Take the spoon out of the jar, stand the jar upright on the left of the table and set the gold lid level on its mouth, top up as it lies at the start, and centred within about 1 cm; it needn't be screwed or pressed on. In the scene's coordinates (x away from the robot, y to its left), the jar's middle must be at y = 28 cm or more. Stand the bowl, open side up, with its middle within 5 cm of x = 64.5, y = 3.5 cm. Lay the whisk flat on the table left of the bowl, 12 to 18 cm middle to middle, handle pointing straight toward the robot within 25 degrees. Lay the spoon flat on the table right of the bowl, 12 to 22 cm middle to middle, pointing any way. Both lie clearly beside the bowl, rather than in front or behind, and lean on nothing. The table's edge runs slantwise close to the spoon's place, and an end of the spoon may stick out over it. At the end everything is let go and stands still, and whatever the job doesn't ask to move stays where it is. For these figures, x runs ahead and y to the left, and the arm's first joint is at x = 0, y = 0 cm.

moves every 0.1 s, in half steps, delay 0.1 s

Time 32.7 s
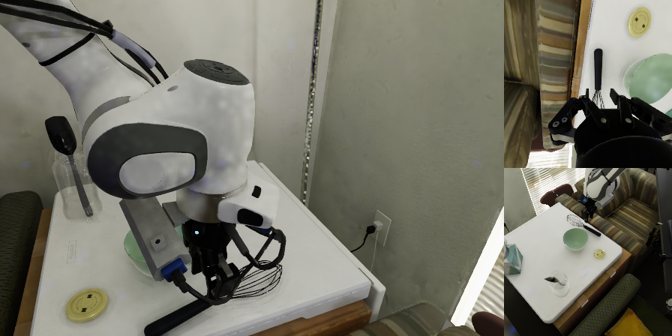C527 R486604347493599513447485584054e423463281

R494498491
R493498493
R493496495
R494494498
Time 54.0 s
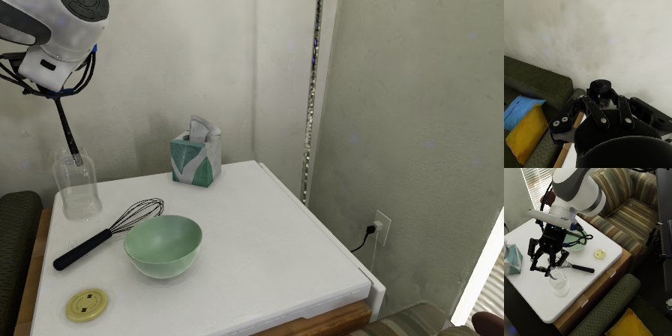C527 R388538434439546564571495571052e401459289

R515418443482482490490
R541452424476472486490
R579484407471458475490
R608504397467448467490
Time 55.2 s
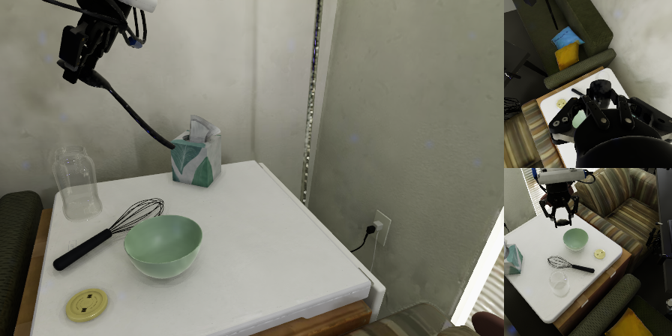C527 R426535397451587509507493600052e408456284

R634564362493442454490
R631568357497444454490
R625574355502446455490
R619578353506446456490
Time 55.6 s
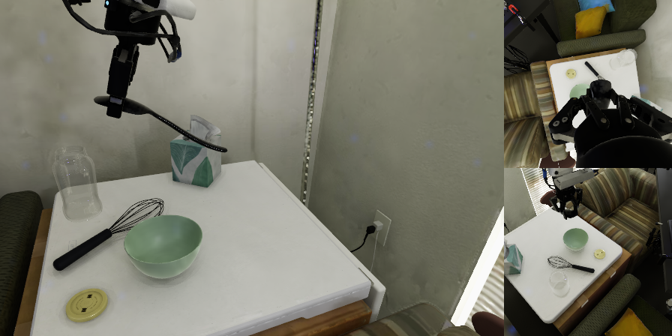C527 R446546383472596498476495597052e408455282

R609586354508448460490
R603594355510450461490
R591606361511454466490
R584614368512456469490
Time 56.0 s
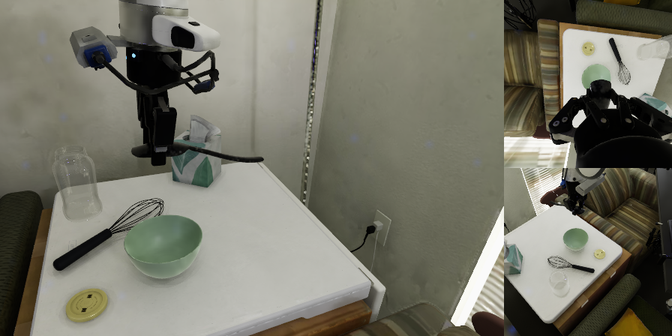C527 R465561369493600501452496587052e408450277

R573626380511460474490
R567634393510464475490
R554644411508470478490
R546656430507474483490
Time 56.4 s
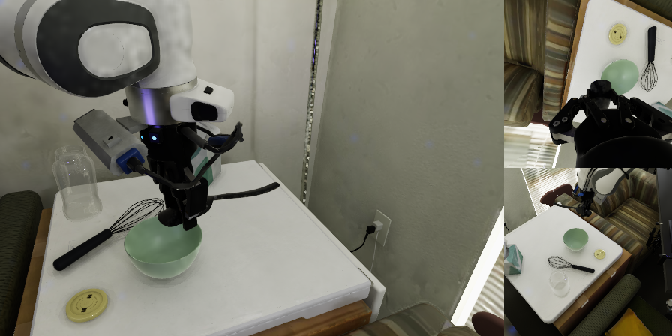C527 R477581355506599509436497577052e412450276

R533664450505480489490
R522668464503484492490
R514642476502490497490
R507616486501494498490
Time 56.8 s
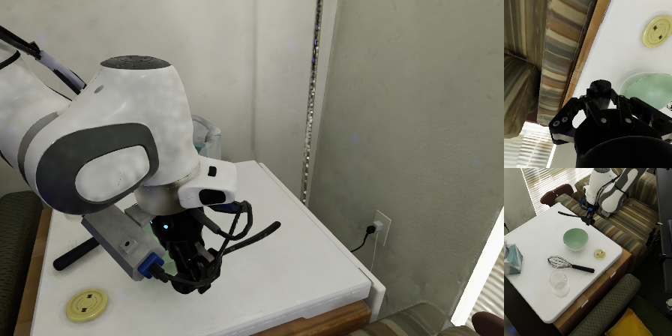C527 R481605347512599512429500570052e420460281

R502576490
R499548487
R500522490
R503508492
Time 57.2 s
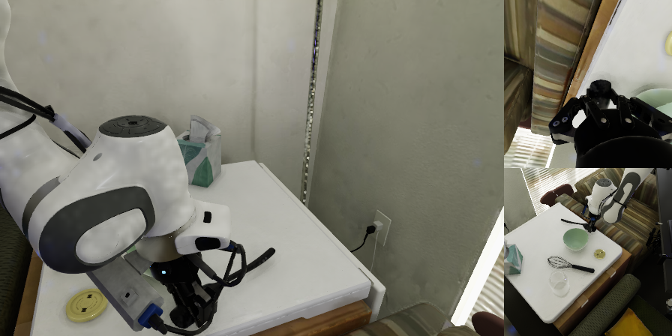C527 R480619346512598513428500569052e424468285

R505500493
R507498493
R506498492
R506498492
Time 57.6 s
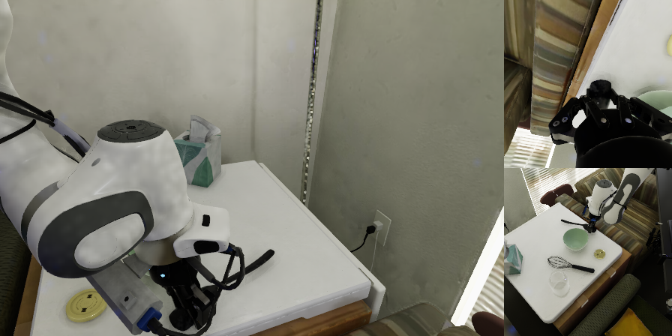C527 R480619345512598513428500569052e424469285

R505498493
R503498495
hold
hold
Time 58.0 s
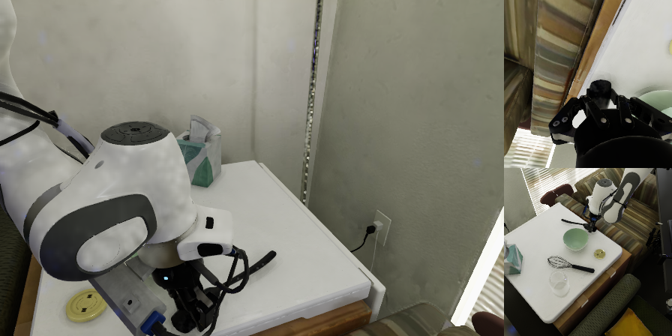C527 R481619345512598513428499569052e426469285

hold
hold
hold
hold
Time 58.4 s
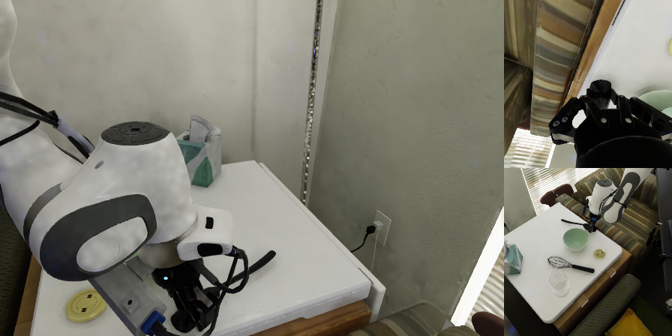C527 R481619345512598513428499569052e426469284

hold
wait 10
R499508497
R498516499
R498516499499500502514
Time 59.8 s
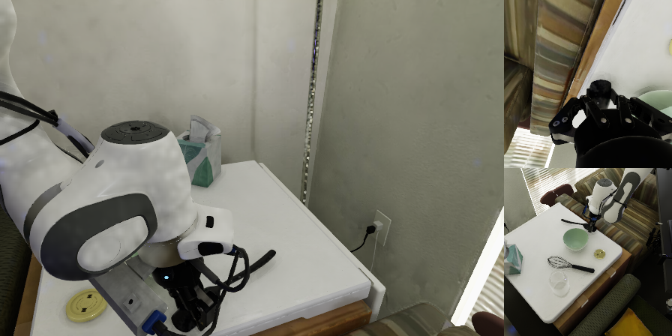C527 R481619345512598513427499569052e426469284

R498516499499500502514
R498516499499500502514
R500514500500500500509
R500514500
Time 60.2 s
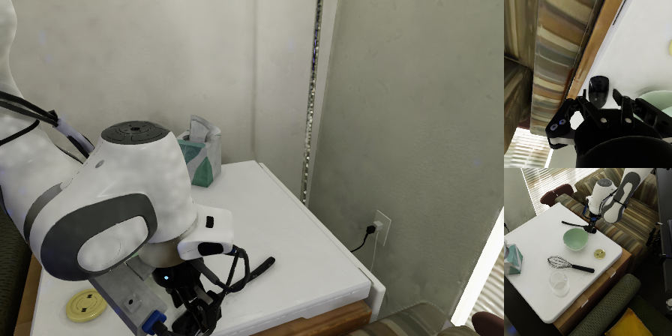C527 R481619345512598513427500568066e426469284

R500514500
R501510503
R504506505
R504502508
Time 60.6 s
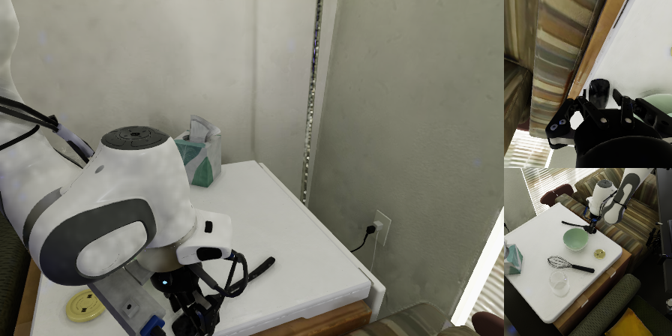C527 R480621344511599512427500568066e426470285

R504500508
R503500507
R493474495
R486450485
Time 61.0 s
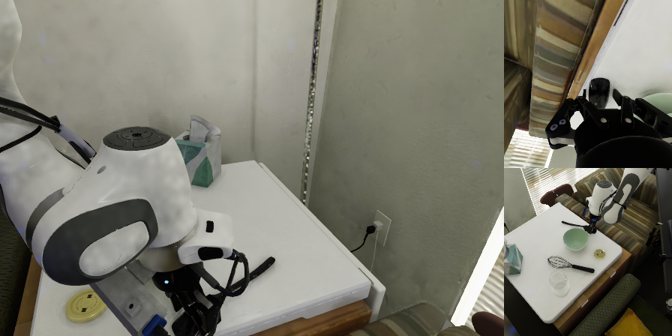C527 R481621344512598513427500568066e426470285

R462410481499500502500
R438376474498498503500
R391376478493492507507
R349390486488488511507
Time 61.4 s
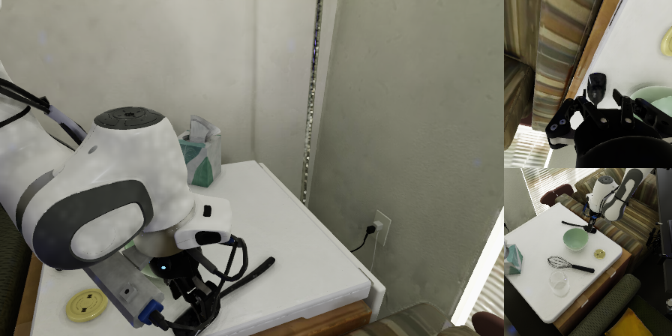C527 R479613345512598514427499568066e423464283

R318432503483484515511
R306468517480482515506
R312502518478482514511
R322522515479482512506
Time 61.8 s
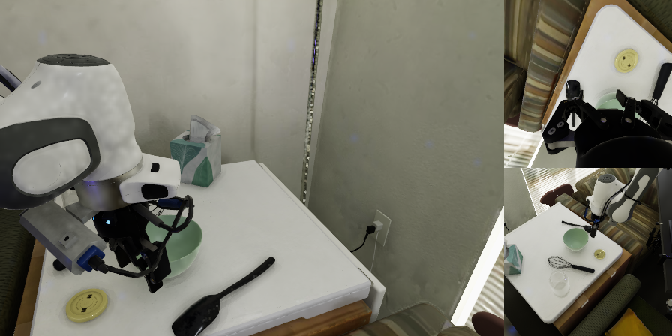C527 R456604350505599509421499562079e412455281

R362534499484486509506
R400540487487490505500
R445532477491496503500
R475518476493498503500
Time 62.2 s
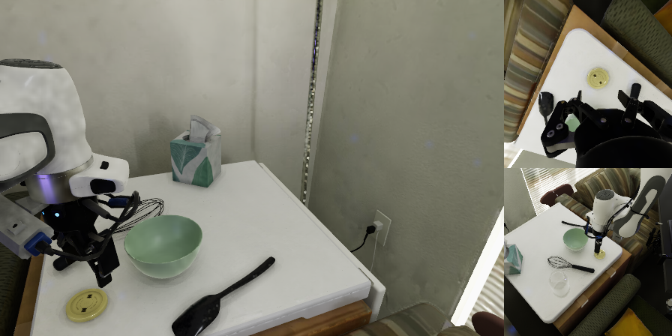C527 R435609353501600503417499555086e405456285

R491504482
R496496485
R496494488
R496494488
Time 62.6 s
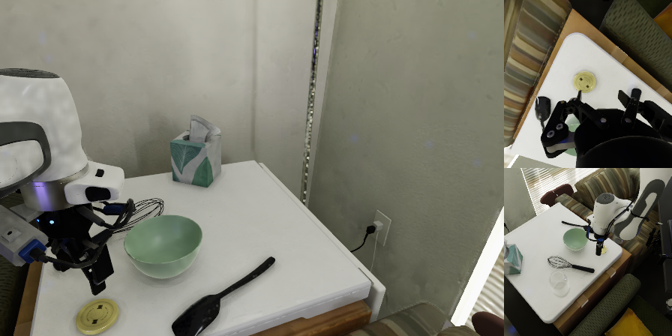C527 R434611352500600501417499555086e405457286

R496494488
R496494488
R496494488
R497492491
